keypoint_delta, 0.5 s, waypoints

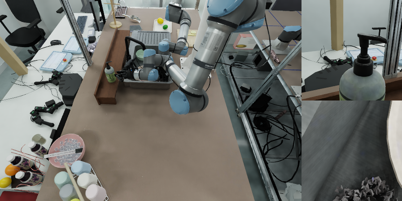R 108 974 902, 3 97 -23, -45 22 87, 56. L -240 799 809, -86 34 38, 40 0 91, 29. Camera 1003, 0 81 58, 100 -1 0

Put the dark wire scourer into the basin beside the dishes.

R500506496482508534518491464 L500500500502500504498500496
